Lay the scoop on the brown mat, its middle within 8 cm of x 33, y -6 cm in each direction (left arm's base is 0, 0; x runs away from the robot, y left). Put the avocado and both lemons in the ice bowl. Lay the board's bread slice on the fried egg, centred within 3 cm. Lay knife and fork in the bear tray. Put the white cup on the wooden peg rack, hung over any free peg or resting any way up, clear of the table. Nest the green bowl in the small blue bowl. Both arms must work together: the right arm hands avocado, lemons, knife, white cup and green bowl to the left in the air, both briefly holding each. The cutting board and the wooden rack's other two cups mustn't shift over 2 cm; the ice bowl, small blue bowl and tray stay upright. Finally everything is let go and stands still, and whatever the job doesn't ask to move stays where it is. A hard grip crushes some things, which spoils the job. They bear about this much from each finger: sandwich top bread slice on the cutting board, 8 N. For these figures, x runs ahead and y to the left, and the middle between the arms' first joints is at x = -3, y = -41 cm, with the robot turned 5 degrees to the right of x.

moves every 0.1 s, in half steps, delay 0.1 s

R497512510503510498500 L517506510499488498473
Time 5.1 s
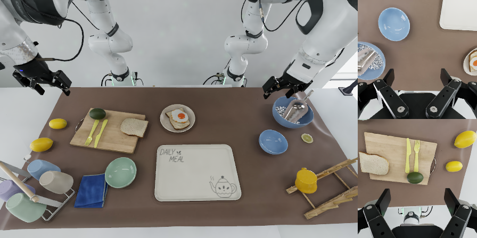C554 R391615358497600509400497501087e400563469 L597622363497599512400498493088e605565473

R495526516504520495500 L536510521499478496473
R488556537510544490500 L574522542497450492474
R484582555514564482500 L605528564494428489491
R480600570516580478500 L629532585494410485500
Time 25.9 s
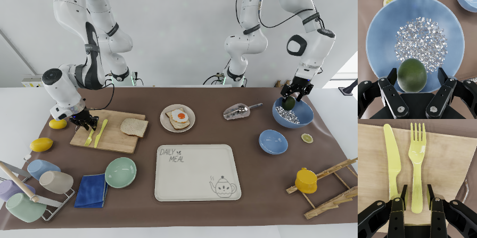C554 R389691369500600500400500505034e399563469 L655668404502598478400500491079e617568525

R502528503 L500384527
R502520503 L501414522500494500500
R502514506 L500454513501494502500
R502514506 L499482506503494500500
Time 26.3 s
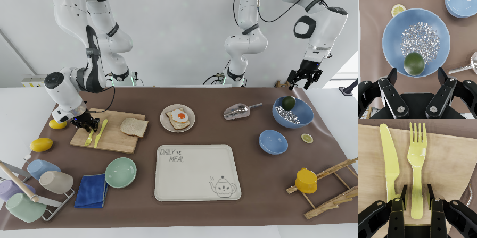C554 R389693368500600500400500505034e400563467 L655652407502597476400500492079e616572535

R502514506500498500465 L498496501503494500500
R502514506500498500465 L497500500504494499500
R501512504500498500466 L497502500504494499500
R501508504500500500481 L497502500506494501500
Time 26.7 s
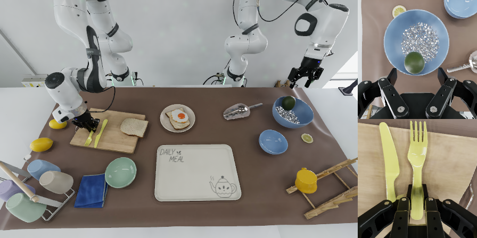C554 R389693369500600500400500504016e400563467 L655651407502597476400500491079e615572536

R500486503500500500483 L500502500503494500500
R500466503500500500483
R522422493500500500483 L503502498
R545380484 L503504498
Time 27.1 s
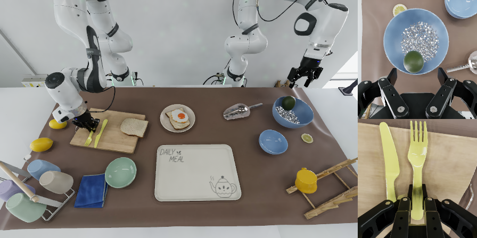C554 R390692368500600500400500504016e400563469 L655651408503597477401500489079e615572536

R596380461 L502504496
R635398443501500502490 L502504496
R664436432 L502504496
R676468425 L502502496
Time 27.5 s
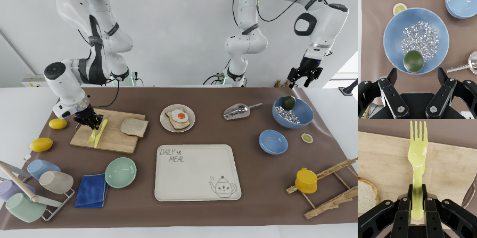C554 R407677362501600498400501501016e402562470 L655651408502597477401500489079e614572536

R673488417505502504490 L502500496
R670498410505502504490 L502498496
R668498404505504504490 L500498497
R668496401505504504490
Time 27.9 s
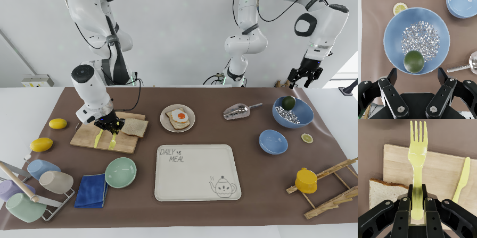C554 R434676352501600498400501499016e409566461 L655651407503597478401500488079e614571535

R671492401505504504490
R673490400505504504490
R673488400504504505490
R674488399504504505490
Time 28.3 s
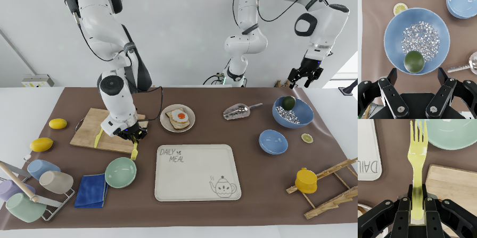C554 R460675340503600500400503497016e418575448 L655651407503597478401500488079e614571535

R672502399502504506490
R672518399500504507490
R628566417499504508490
R588608434499504508490
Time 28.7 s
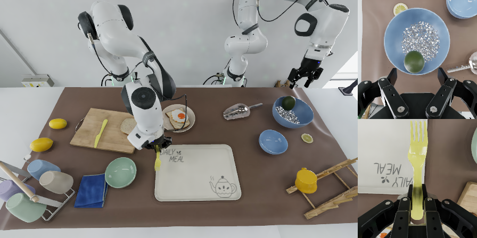C554 R486677329504600501400504496016e428590435 L655651407503597478401500488079e614571535

R541610454497504510490
R512588469497506510490
R502550476494506509490
R498522484494506509490
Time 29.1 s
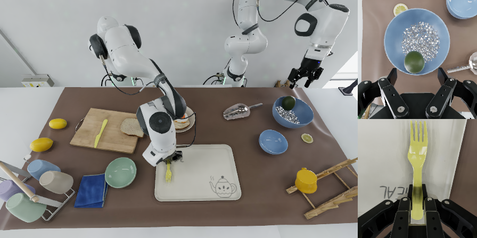C554 R491696325504600503400504496016e433603427 L655651407503597477401500488079e614571535

R498500487494504509490
R497494490494504509490
R497494490494504509490
R497494490494504509490
R497494490494504509490
R497494490494504509490
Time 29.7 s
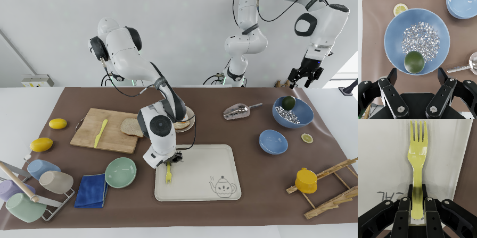C554 R491697325504600503400504497016e434605426 L655651407503597477401500488079e614571535

R500494490494504509490
R502494493496502505490
R503496498
hold
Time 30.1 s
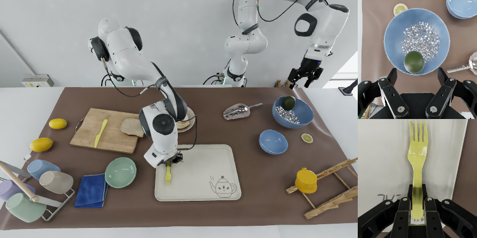C554 R492696324501600500400501498016e434605426 L655652407503597477401500488079e614571535

R496500501
R494500502
R496500501
hold
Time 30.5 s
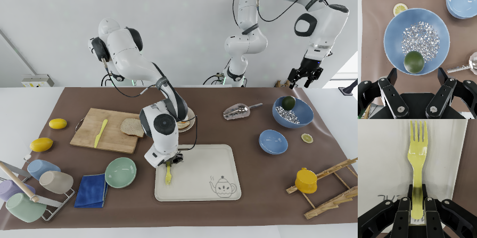C554 R491696324500600500400500498016e434605426 L655652407503597477401500488079e614571535

hold
hold
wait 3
R500500500500500500523
R500498500500500500523
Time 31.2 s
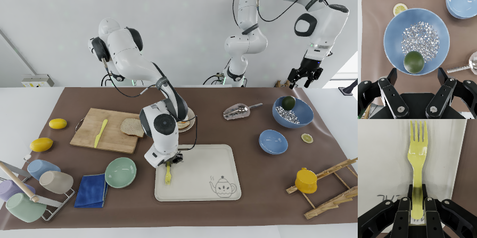C554 R491696324500600500400500498016e434605426 L655652407503597477401500488079e614571535

R500480500500500500523
R501460502500500500516
R486416508
R472378516
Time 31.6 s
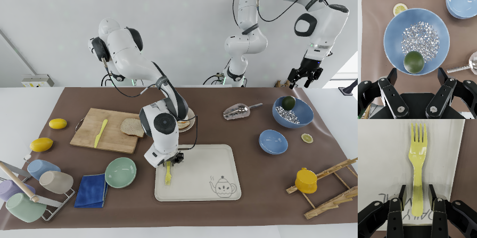C554 R491693323500600500400500498039e434603427 L655652407503597477401500488079e614571535

R426376541500504500500
R382392563
R344432589502506499500
R320466610504506499500
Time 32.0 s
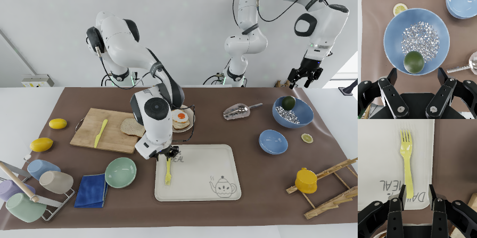C554 R480676325499600499400499502039e428593433 L655652407503597477401500488079e614571535

R315486624503504498500
R317494633504504495500
R323496633502504493500
R330494633501504492500
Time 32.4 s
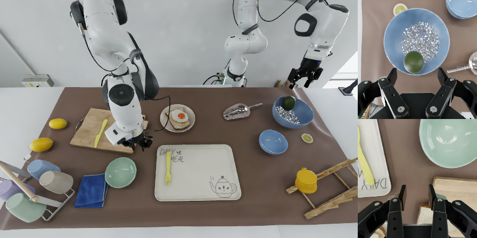C554 R448674338496600501400496506039e416575447 L655652407503597477401500488079e614571535

R333492631498504491500
R338492627498506491500
R339496626498506491500
R341498622498506491500
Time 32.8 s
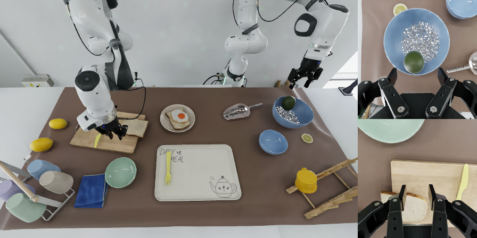C554 R425672350496600502401496510039e408567459 L655651407503597477401500488079e614571535

R353516613497504492500
R363534608496504491500
R411552582495500494500
R456564561495498494500
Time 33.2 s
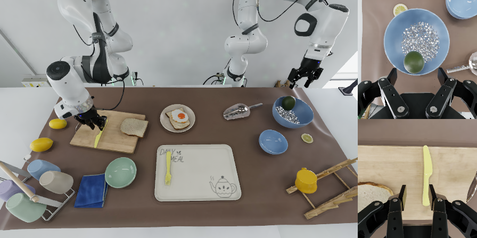C554 R401675362498600502401498514039e402563469 L655651407503597477401500488079e614571535

R492548539496496495500
R506530528496496495500
R507514520496496495500
R508508517496496495500
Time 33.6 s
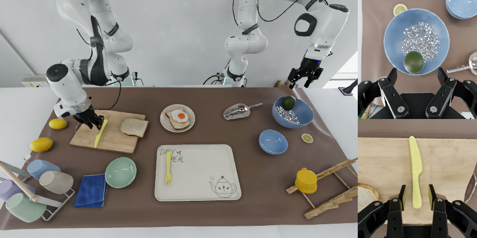C554 R399680365498600502401498514039e401562471 L655651407503597477401500489079e614571535

R508506517496496495500
R508506517496496495500
R508504517
R506500515
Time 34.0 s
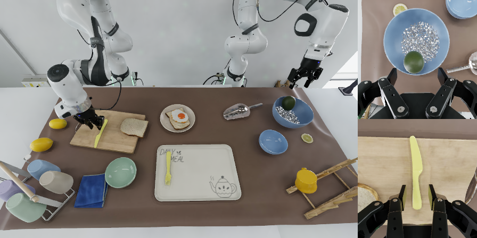C554 R400682365499600501401499512039e401562472 L655651407503597477401500489079e614571535

R504494512
R502492506
R500494503
hold
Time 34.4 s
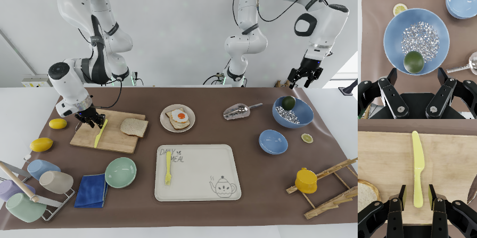C554 R400681367500600500401500512039e401561473 L655651407503597477401500488079e614571535

hold
R500504497
R500504497
R499504496
R499504496
R499504496
R499504496
R499504496
R499520496
R499536496
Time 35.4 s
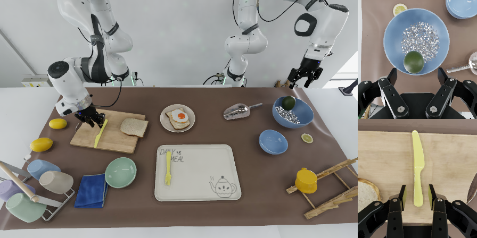C554 R400681367500600500401500512039e401562473 L655651407503597477401500489079e614571535

R499556496
R499572496
R499566496
R499554496
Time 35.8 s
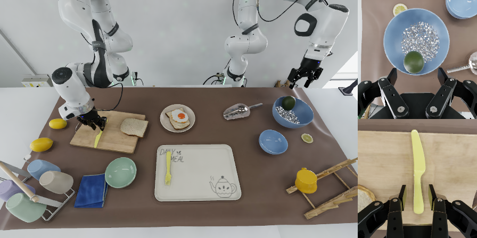C554 R400689367500600500401500512039e401563469 L655651407503597477401500489079e615572535

R500538497 L482498493500506500471
R500528497 L464494485500512500471
R502516499 L428490471500522500473
R500508500 L402488463500530503490
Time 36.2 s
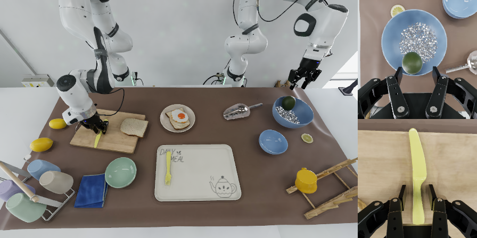C554 R400694366500600500401500513039e402564465 L651651405501597477400500494050e616572535

R500504500 L384484459501536502500
R500504500 L380484457501538502500
R500504500500500500460 L382482459500538500500
R500504500500500500460 L385482457500540500500
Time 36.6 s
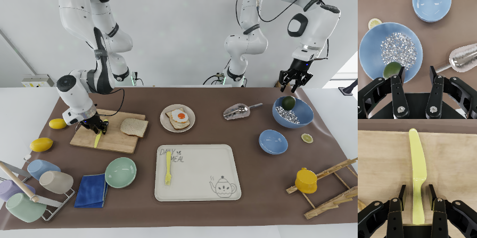C554 R401694366500600500401500513032e402564465 L631649398494597476401498516050e621572533

R500504500500500500460 L388480454500540500500
R497506502501500502475 L387480450500540500500
R495488504501500502484 L389482446502540499500
R495468504501500502484 L388486441503540498500
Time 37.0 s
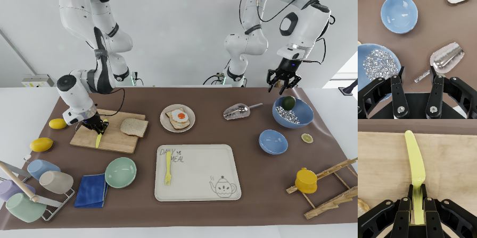C554 R401694366501600500401501513016e402564466 L615646394488596475406497535050e625571530

R513424500503506500484 L389490436504540495500
R532380499504512499490 L390494430504540495500
R584366492505530496490 L388496427504542495500
R632370489508546494490 L387496423504542495500
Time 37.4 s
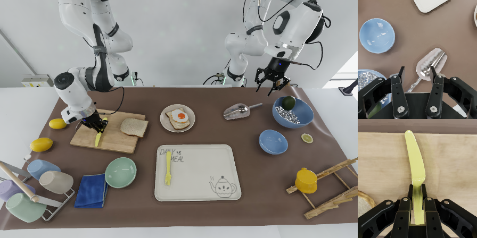C554 R406683365502600502402502520016e403563469 L595643389481595477418497557050e627568521

R670400487508560491490 L386496421502542496500
R685428486513566490490 L383498421502540496500
R685446483514570489490 L383500421501540494500
R682456479516570488490 L383502421501540494500
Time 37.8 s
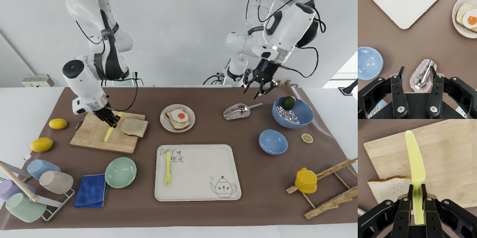C554 R430673364509600504411506546015e405562470 L580640383476595481431498572050e625565511

R681458471517572490490 L382502419501540494500
R682460469517572490490 L380502420502542496500
R683458467517572490490 L380504420502540496500
R686458468517572490490 L381506422504540495500
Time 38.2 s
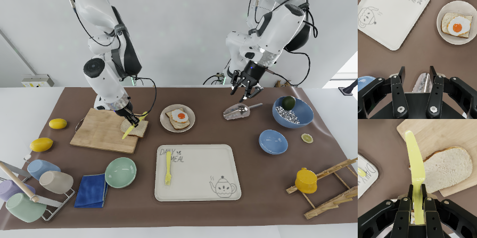C554 R457669362518598505434508575015e410564466 L562637376471594484449499586050e619563499

R687456469517572490490 L380508423502540493500
R688454471517570490490 L380510423502540493500
R682454473517566490490 L377512423502540493500
R677456472516564491490 L374516422502538493500
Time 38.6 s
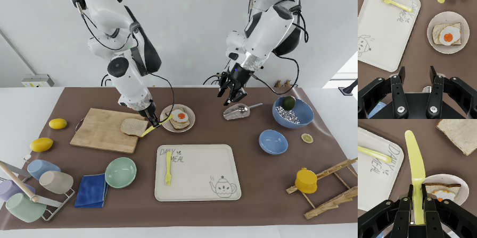C554 R485664359526597505465505593015e416568460 L545634369468594489468500595050e609562488

R644464475511550492490 L374526422502538493500
R613470477510540493490 L372536423502536493500
R570478483506524495490 L394574435502526493500
R539480486504514499490 L415608446505516494500
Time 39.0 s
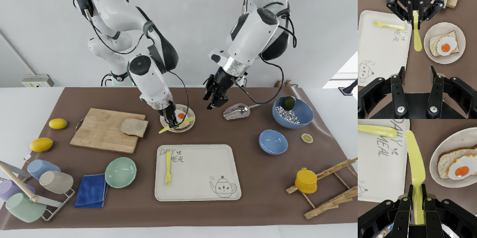C554 R502661357530595504485501599015e421571455 L528634362467594493486502599050e598564477

R523482490503508500490 L438624461505506494500
R516480495503506500490 L452624466
R514482499 L463608470
R514482502 L470594477
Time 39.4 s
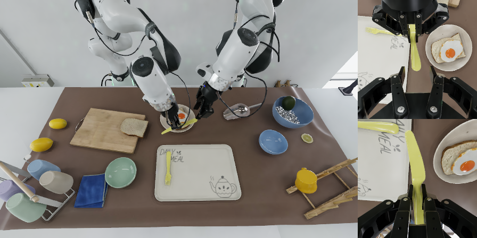C554 R503661355531595503487501599015e423572454 L521647359469595496489501599050e591567471

R512484503 L480574483
R510490503 L486558485
R504498499 L489548486
L489544486
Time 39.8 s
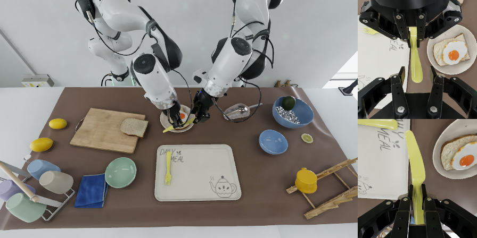C554 R505658356531595504489500599015e423572454 L519650359469595496489501599050e588568469

R496504498 L489544486
R494502499 L490542487
R496500501 L493532488
L497516490
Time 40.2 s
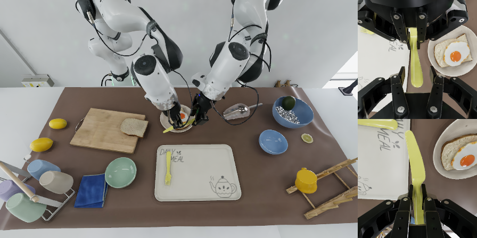C554 R505659355531595504489499599015e423573453 L518656358469595496488500599050e587569468

L500500493
L502490496
L500486497
L501490502
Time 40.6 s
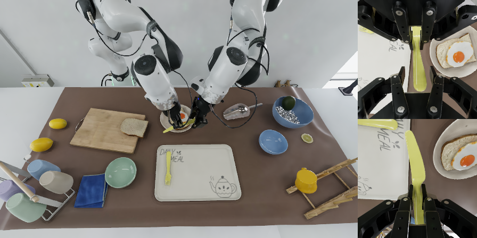C554 R505659355531595504489499599015e423573453 L518656356469595496488501599050e586570467

L501496504
L502498509
L502500509
L502500506
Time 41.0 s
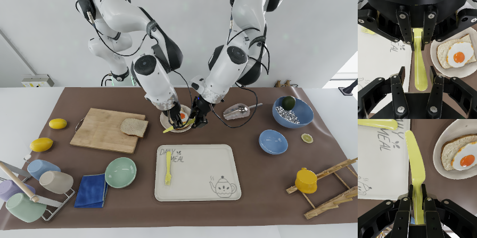C554 R505659355531595504489499599015e423573453 L518656356469595496488500599050e586570467

L502498506
L502498503
hold
hold
hold
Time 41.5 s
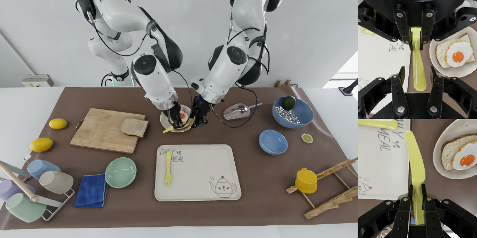C554 R505659355531595504489499599015e423573453 L518656357470595497488500599050e586570467

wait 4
L514502502
L528508501
L527510502
L521510504
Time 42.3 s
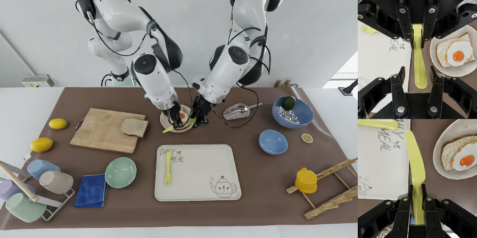C554 R505659355531595504489499599015e423573454 L520656356470595496488500599050e587570467

L512506509500502500460
L506504508500502500460
L504504509500502500460
L504506502498500501468
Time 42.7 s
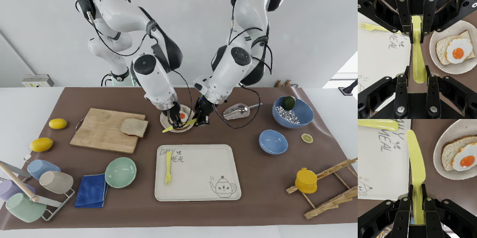C554 R505659355530595504489500599015e423573454 L521656357470595498489499599023e587569467

R502500503 L506506498496500501477
L505506496496500501477
L505504496497500500477
L504504495
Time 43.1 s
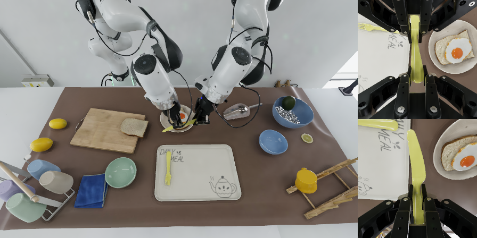C554 R505659355530595504489500599015e423573454 L521657358469595497489499599023e588569467

L504504495
L502504496
R498500501500500500524 L502504496
R498500501500500500524 L504502495
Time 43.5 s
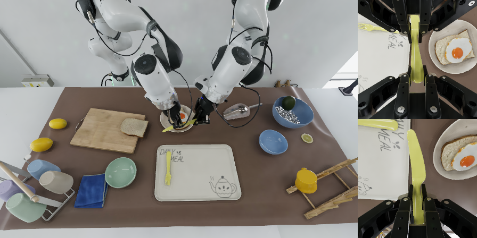C554 R505659355530595504489500599015e423572454 L521657358469595497489500599023e588569468

R493480500500500500524 L523508490
R486460498499500498517 L541512492
R459424486498500504505 L568528471502502506490
R434394475498498507500 L591540452501504512490
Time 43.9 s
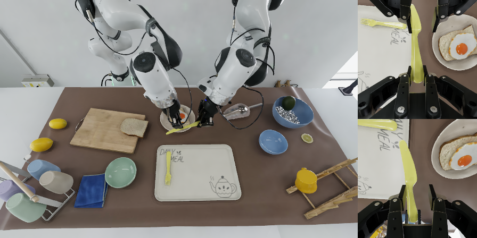C554 R502653356529596504488499599039e421571456 L530660354469595496490501599023e589569466

R393406448494496519534 L603556418501506522490
R365432424490492527534 L603570390500508527490
R349470406488490537534 L592588373502510529490
R348498397487488540522 L578602364502512529490
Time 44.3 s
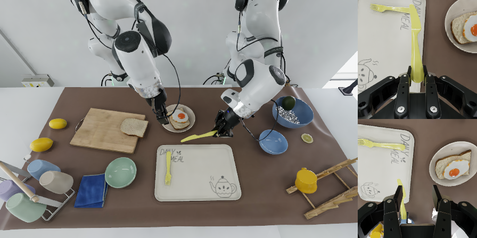C554 R479641349514599500484502599069e418569457 L550669341456590494492502600023e591574457

R351510395488488541510 L541622389504510522490
R354516389490486543500 L511640414505510516490
R355516387488486544500 L479622448506508511490
R353514385488486544500 L463596470506506508490
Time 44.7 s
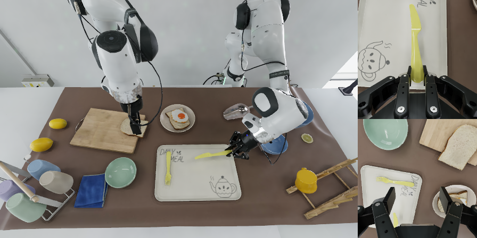C554 R456642338493600495478503598074e417571453 L559687330451587496495502600023e590582445

R352512383488486544500 L459560478503504508490
R349510386488486544500 L462536483502502509490
R349510386488486544500 L468516487502502509490
R349510383486486545500 L472506486502502509490
